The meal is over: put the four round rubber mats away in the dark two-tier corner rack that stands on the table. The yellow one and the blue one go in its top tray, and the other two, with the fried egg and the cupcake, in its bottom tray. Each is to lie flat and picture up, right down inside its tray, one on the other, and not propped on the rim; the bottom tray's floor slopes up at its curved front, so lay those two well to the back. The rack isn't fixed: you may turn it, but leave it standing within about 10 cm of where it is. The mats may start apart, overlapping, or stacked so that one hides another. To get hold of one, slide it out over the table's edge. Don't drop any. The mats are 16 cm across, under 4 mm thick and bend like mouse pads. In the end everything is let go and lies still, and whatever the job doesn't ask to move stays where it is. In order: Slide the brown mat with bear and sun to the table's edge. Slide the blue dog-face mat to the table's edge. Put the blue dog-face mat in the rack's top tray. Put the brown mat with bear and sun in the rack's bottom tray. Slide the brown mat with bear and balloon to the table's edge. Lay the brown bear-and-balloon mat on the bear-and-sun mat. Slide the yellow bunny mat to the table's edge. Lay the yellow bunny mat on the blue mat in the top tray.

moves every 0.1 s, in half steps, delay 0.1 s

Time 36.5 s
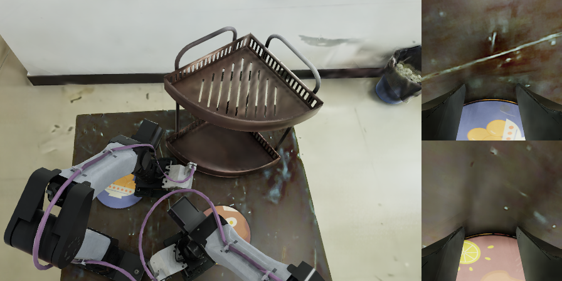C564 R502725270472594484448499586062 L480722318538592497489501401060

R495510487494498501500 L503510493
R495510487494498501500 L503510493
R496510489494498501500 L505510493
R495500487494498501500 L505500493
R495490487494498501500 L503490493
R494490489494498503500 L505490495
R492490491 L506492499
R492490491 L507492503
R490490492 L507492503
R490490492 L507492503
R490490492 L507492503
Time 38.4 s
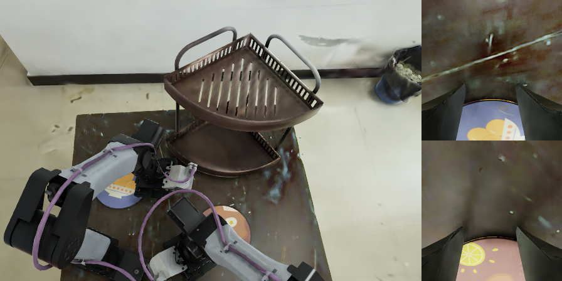C564 R502725268471594480447502585062 L481722317539592495487500401060

R497496507
hold
hold
hold
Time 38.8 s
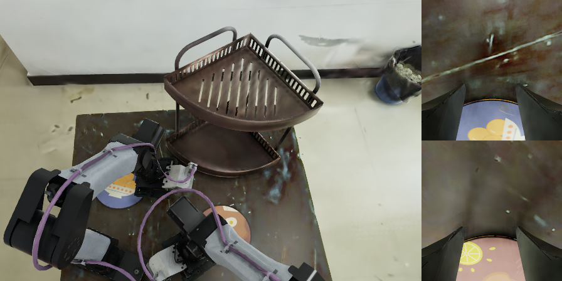C564 R501724268470594481447500585062 L481721317539592496487501401060

hold
R510500512502506500500 L489500506500494500500
R521500523502512500500 L478500512500488500500
R528502529500518498500 L468500516500482500500
R535504532500520498500 L463500519500480502500
R535504532500520498500 L461500518500480502500
R538504531499520496500 L460500516500480502500
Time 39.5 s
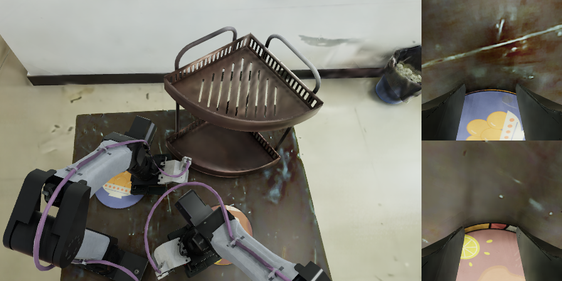C564 R505724273468593484455500590062 L476721320539592500497501400060

R536504528497520496500 L462500515500482502500
R533504524500518498500 L466502513500484502500
R528506521499514496500 L467502510500486502500
R523506512499510496500 L476504504498490502500
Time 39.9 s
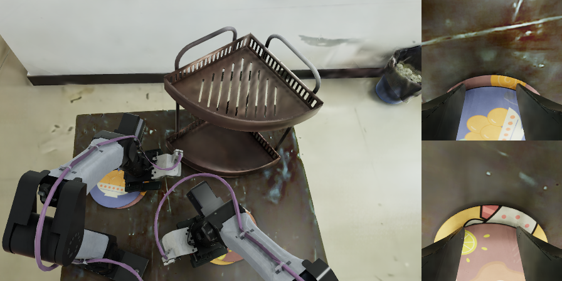C564 R508723277466593487463500593062 L472721323539592503505501400060

R520506510499508496500 L478504504498492502500
R522506510499510496500 L478504504500492502500
R525506512499510496500 L476502504500490502500
R525506512499510496500 L476504502498490502500
